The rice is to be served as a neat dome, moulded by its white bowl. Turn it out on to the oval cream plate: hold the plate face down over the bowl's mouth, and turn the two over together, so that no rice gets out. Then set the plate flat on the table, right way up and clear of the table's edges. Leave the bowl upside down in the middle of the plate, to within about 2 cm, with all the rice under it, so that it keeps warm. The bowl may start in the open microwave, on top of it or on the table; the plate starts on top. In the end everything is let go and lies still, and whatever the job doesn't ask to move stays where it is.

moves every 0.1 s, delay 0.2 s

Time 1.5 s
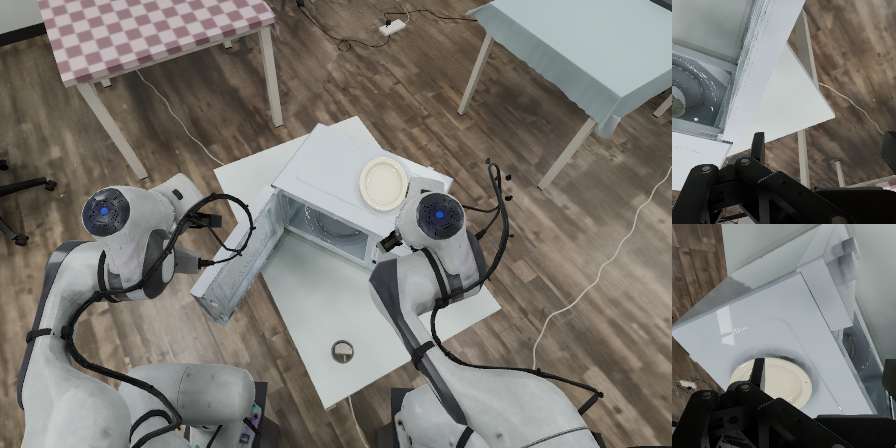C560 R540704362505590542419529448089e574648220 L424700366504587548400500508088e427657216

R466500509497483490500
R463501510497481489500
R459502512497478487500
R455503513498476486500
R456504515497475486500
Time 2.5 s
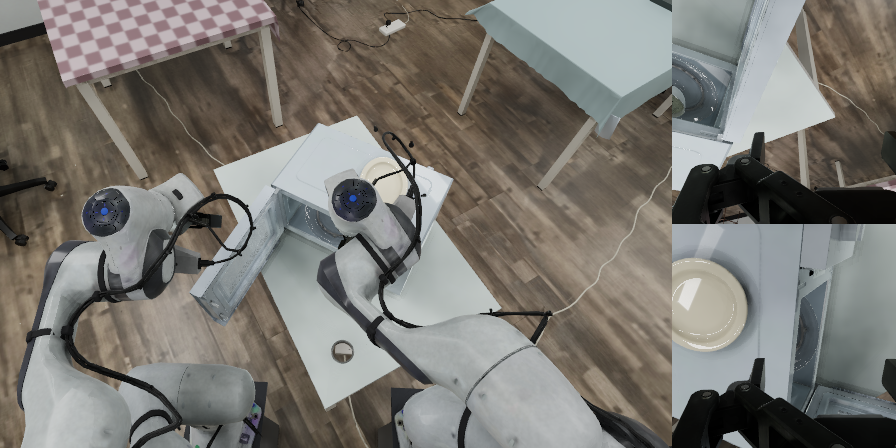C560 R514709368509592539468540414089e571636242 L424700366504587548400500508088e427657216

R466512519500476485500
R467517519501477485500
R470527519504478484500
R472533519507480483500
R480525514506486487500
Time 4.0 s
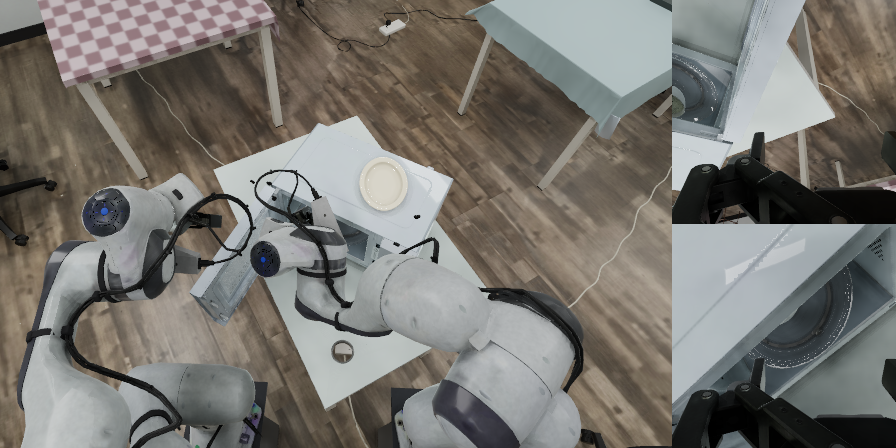C560 R495738380530574561542547422089e555632274 L424700366504587548400500508088e427657216

R486533517508494484500
R488525514507496487500
R486531513507496485500
R485534514508495482500
R486524511507496486500
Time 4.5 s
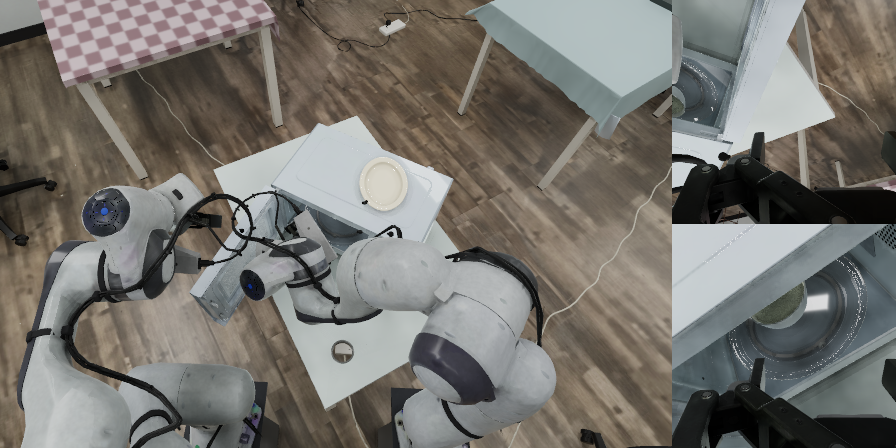C560 R494750384538562568557543430089e548635290 L424700366504587548400500508088e427657216

R485530511506496485500
R487531514506496482500
R490533518507494478500
R491537519506493476500
R496534524503493476500
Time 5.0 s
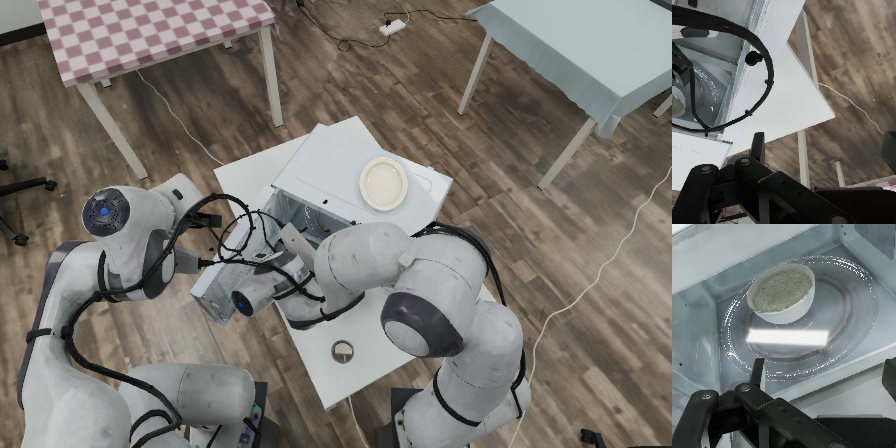C560 R492762388547547575571531437089e538645307 L424700366504587548400500508088e427657216

R501529529502493476500
R506519534501494480500
R508511534500495484500
R507504531500496487500
R502498521501497491500
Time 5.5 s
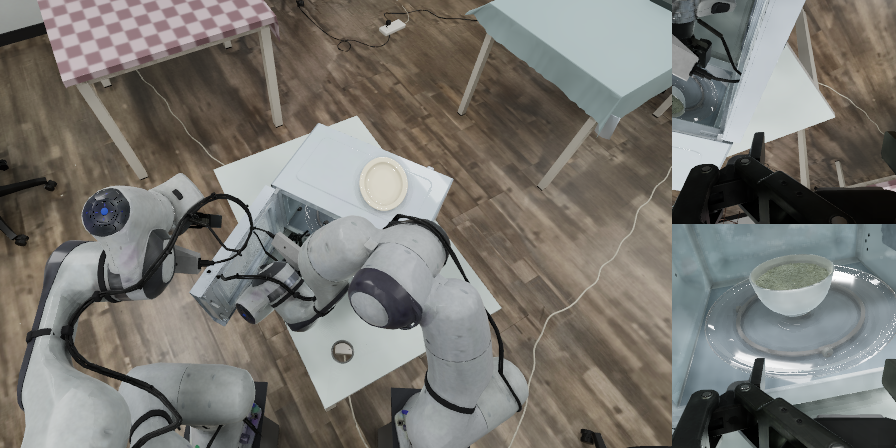C560 R495775396551534579581511442089e530657318 L424700366504587548400500508088e427657216

R501496517501497493500
R500496515501497494500
R501497515501497495500
R502498514501497495500
R501500513501498496500
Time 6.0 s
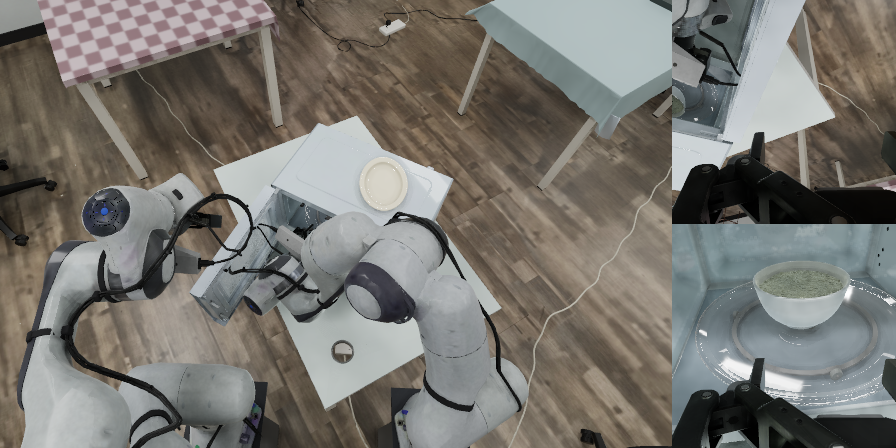C560 R498776402552531579583504444089e529660321 L424700366504587548400500508088e427657216

R501500513501498496500
R500501513500498496500
R500501513500497496500
R499500511500498497500
R497500509
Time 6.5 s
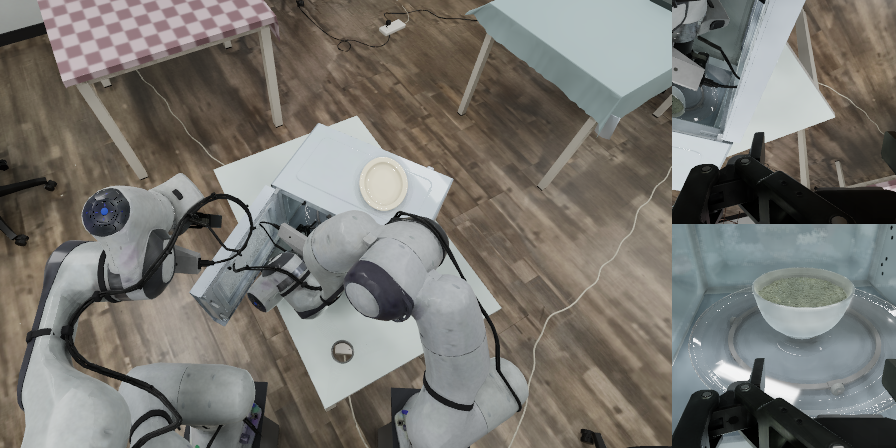C560 R500776405553529580583501444089e530660321 L424700366504587548400500508088e427657216

R496499507
R496499506
R496499506
R496500505
R497500505
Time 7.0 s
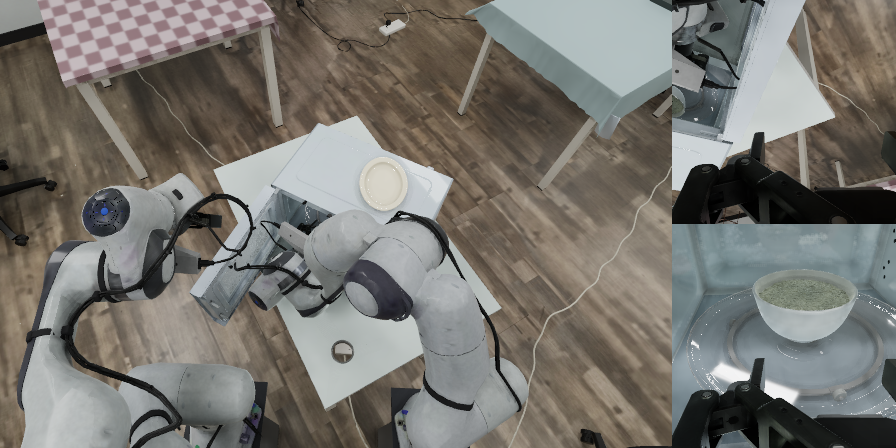C560 R501776406553528580583500445089e530661322 L424700366504587548400500508088e427657216

R498501503
R499501502
hold
hold
hold
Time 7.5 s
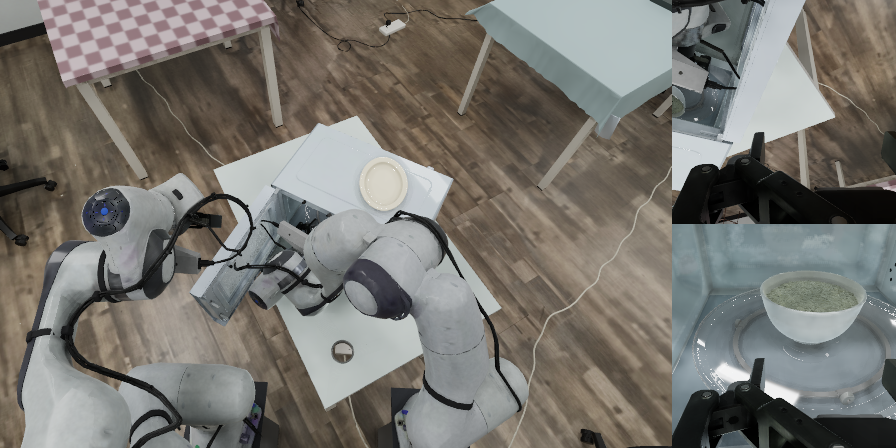C560 R500776408552528581584499446089e530661322 L424700366504587548400500508088e427657216

hold
R504502508
R508505516
R512507522
R514510525
R513509524
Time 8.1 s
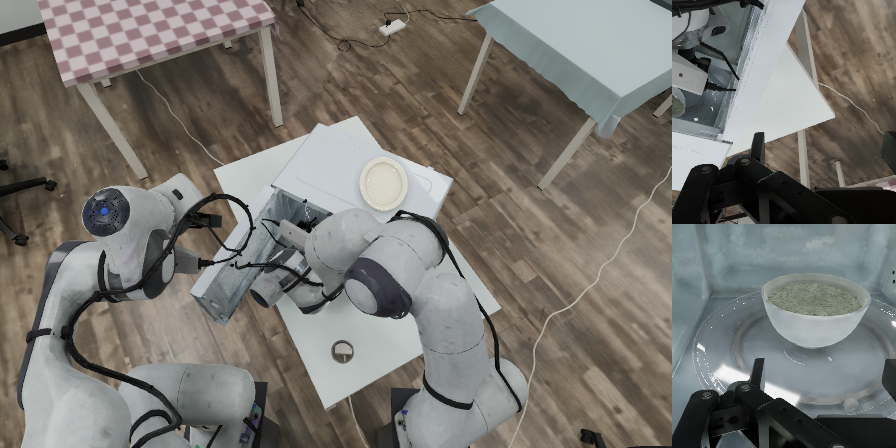C560 R502776411552527581584500446089e530662324 L424700366504587548400500508088e427657216

R511507521
R509504518
R507503516
R505502513
R504501511
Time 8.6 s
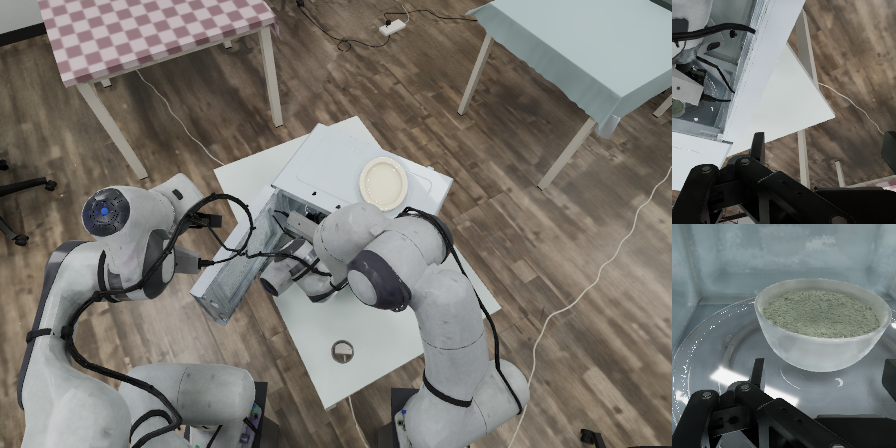C560 R507778419553527581584499445089e532664326 L424700366504587548400500508088e427657216

R503502507
R502502507
R503502507
R503502508
R503502508
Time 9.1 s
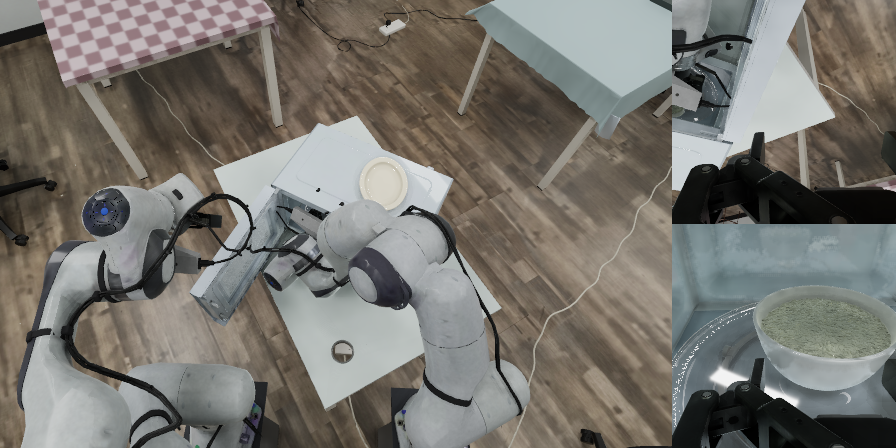C560 R509778422553527581584499446089e533664327 L424700366504587548400500508088e427657216

R503502507
R502502506
R501502504
R500502503
R500502502
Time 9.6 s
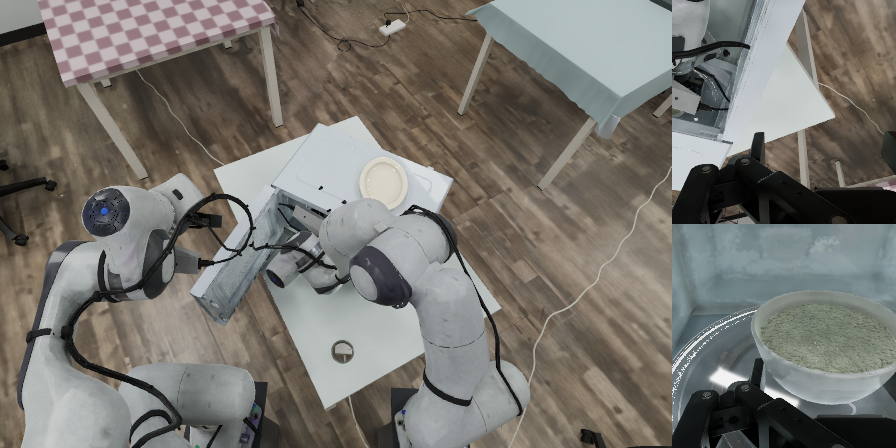C560 R510778424553527581584499445089e534665328 L424700366504587548400500508088e427657216

R499502502
R499502502
R499501502
R500501501
hold
hold
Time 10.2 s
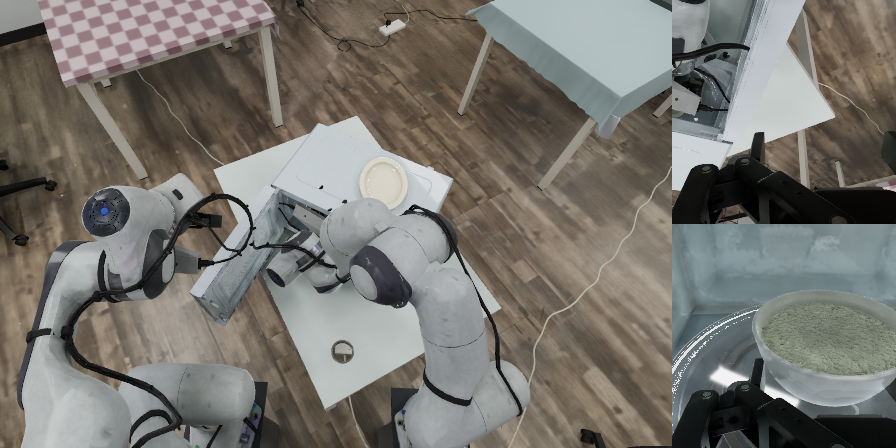C560 R510779424552528581584499446089e534665328 L424700366504587548400500508088e427657216

hold
hold
R499499499500499501460
R499499499500499501460
R500498499500500500460
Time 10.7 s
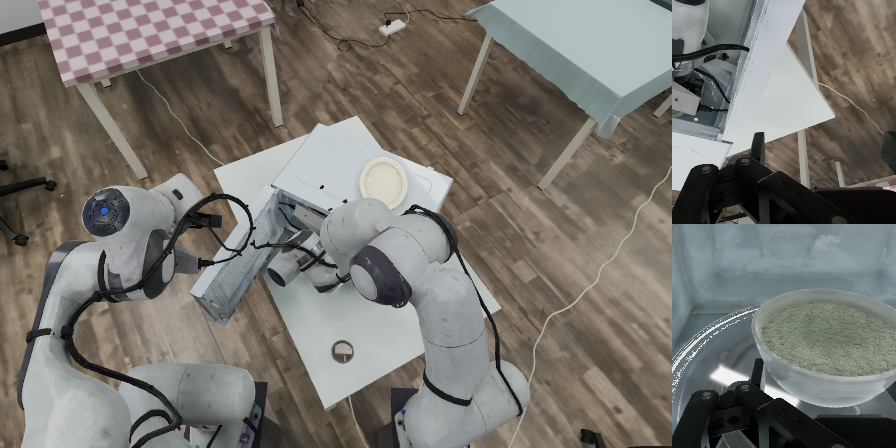C560 R510779424552528581584499446088e534665328 L424700366504587548400500508088e427657216

R501499498500500500460
R500496496500500500460
R499494494500500500460
R493492483
R487490471
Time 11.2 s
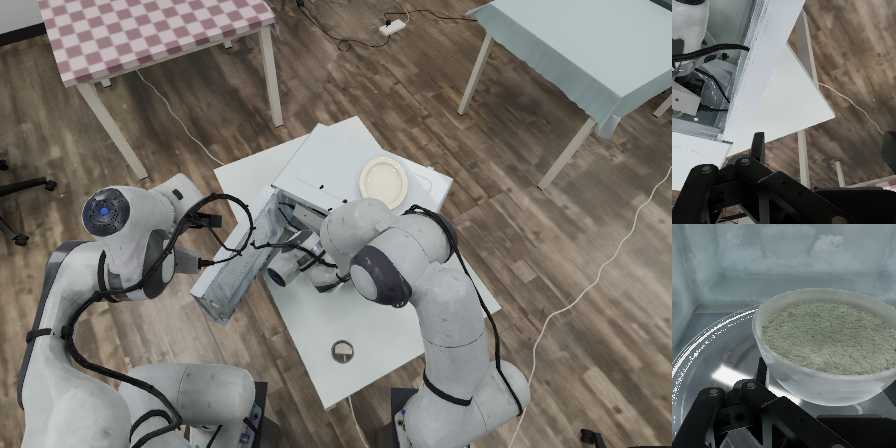C560 R510779425552528581584500446083e533665328 L424700366504587548400500508088e427657216

R481488459
R479487449
R487487457
R490485456501503500490
R492484456502504500490
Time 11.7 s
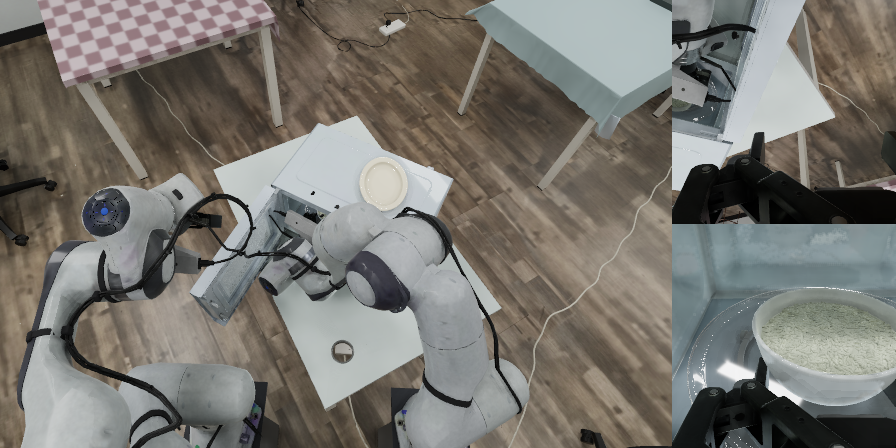C560 R501779415549529582586499449083e531664325 L424700366504587548400500508088e427657216

R497483465502504500490
R494482462502503500490
R493480459502503500490
R497480466502504500490
R494479462503504500490
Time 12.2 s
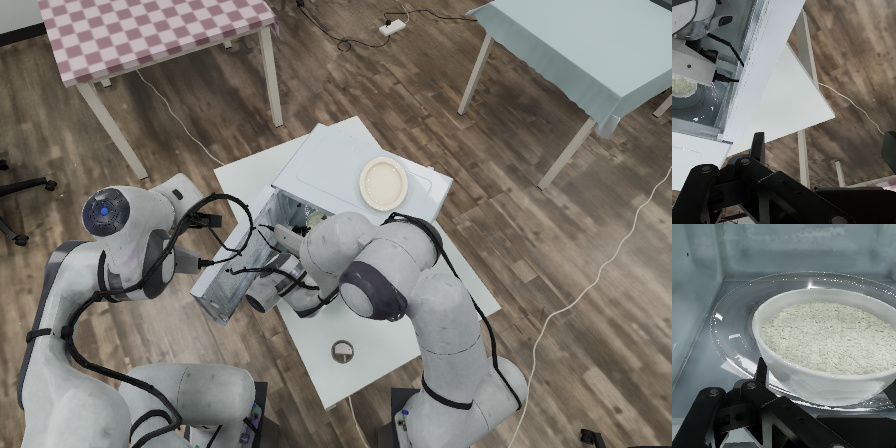C560 R494779404549530582586499449083e527662321 L424700366504587548400500508088e427657216

R492477459503504500490
R496478466503503500490
R496474462503503500490
R498471459503504500490
R502472466503504499490
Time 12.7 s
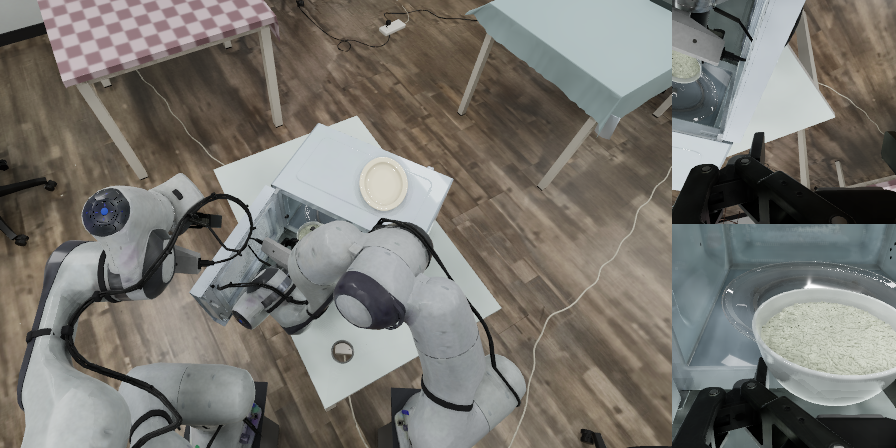C560 R488778394549531582586499449083e524661318 L424700366504587548400500508088e427657216

R512458468504504499490
R523446470504505499490
R534434472503506500490
R541425473503506500490
R535438479502504499490
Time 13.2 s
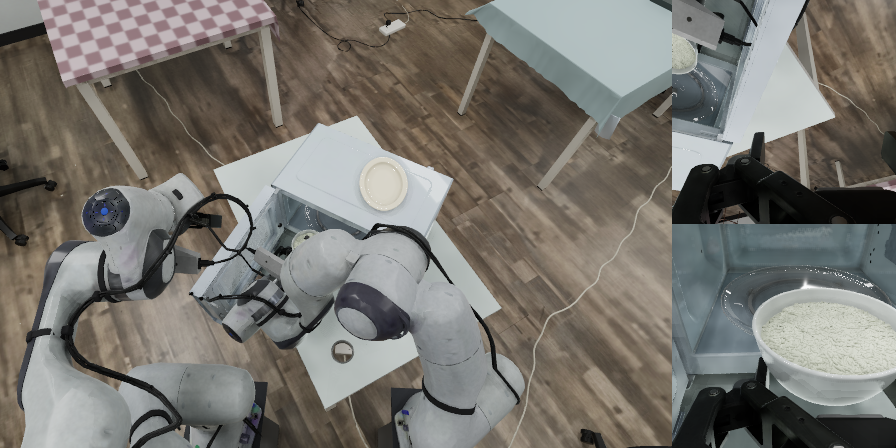C560 R487770384551530580584499446083e525656311 L424700366504587548400500508088e427657216

R538438480502503499490
R540441480501504499490
R543438479500504499490
R544433478499504499490
R545430477500504499490
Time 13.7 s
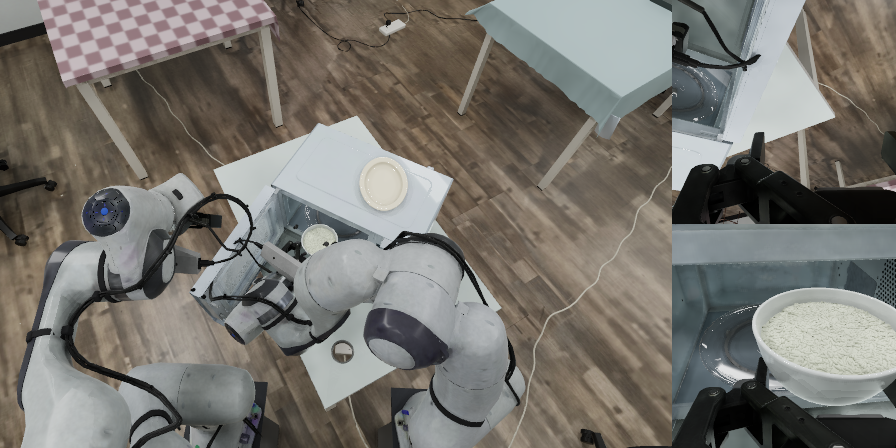C560 R497751378555528579582501443083e535643298 L424700366504587548400500508088e427657216

R546428476500504499490
R547429475501504500490
R548431475501505500490
R552444480501509500490
R556457485501513500490
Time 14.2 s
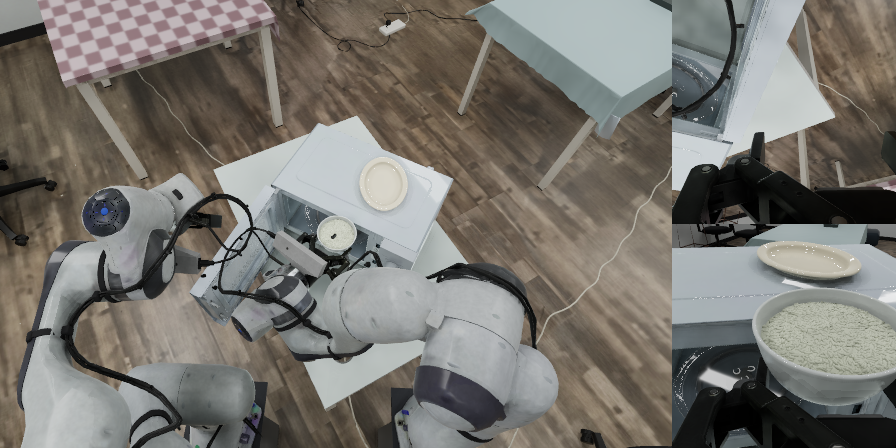C560 R507731373558529576580500440083e548634281 L424700366504587548400500508088e427657216

R552470490500513500490
R554482495500516499490
R556489497499519498490
R551492498499519498490
R550494500500517499490
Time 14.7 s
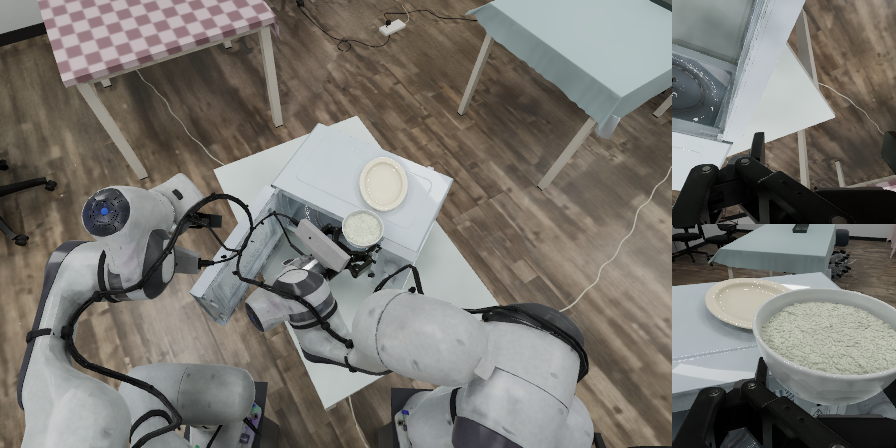C560 R523720370567529569571501430083e557631267 L424700366504587548400500508088e427657216

R550495502500514499490
R546496502500512499490
R547496504500509499490
R548495507501506499490
R543494508501503500490
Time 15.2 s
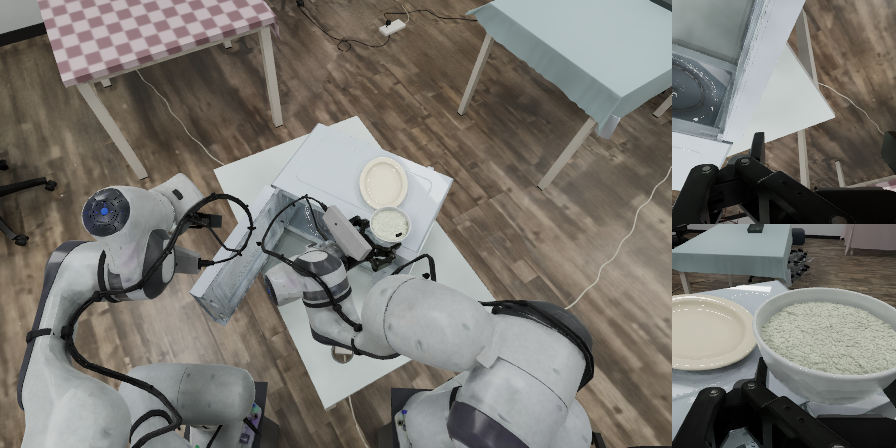C560 R540721372578529556559499419083e558631269 L424700366504587548400500508088e427657216

R542493510
R538491508
R534490507503499499490
R529489505503499498490
R521488502503499498490
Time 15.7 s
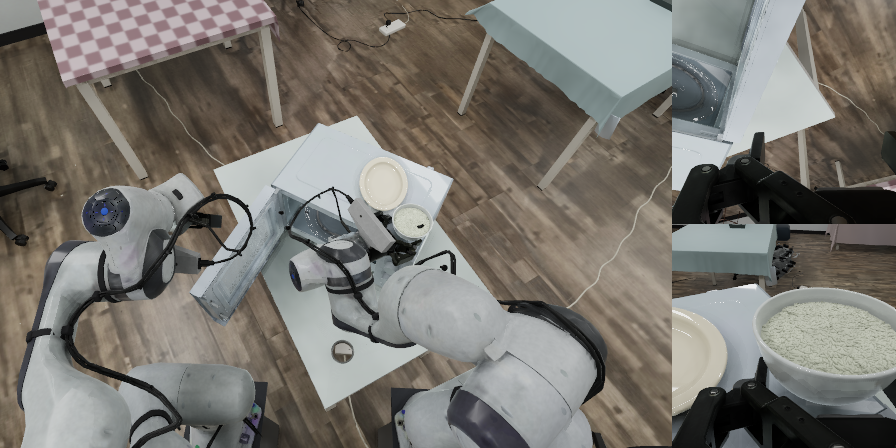C560 R555724377580530552555498416083e560631268 L424700366504587548400500508088e427657216

R516491502
R513492502
R513493502
R513494502
R513495503503500500490
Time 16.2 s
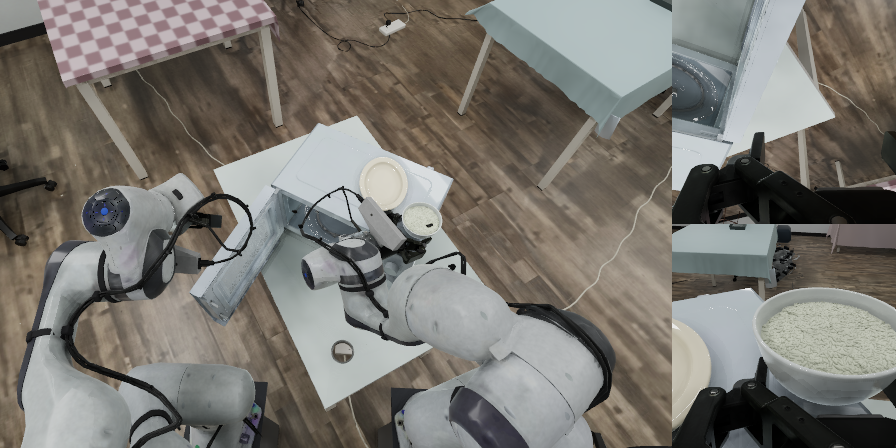C560 R559725378580530552555497417083e561631268 L424700366504587548400500508088e427657216

R513496503503500500490
R512496504503500500490
R510495502503500499490
R508493501503500499490
R506492500504501499490
